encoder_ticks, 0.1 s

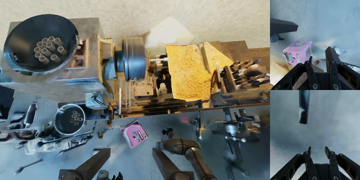R joints -97 -244 -36 27 99 -206, 272 -429 33, 28 13 -95, -35 93 3, 54. L joints -195 -191 -126 43 109 42, -101 113 422, 31 -2 -95, -50 85 -18, 54. Camera 343 -60 1646, 27 2 -96, 1 -100 -1
947,-731,1642,2355,3178,-297,54,-167,-121,609,2540,3291,2530,54

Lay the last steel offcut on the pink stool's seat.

905,-723,1627,2347,3181,-330,54,-167,-121,609,2540,3291,2530,54
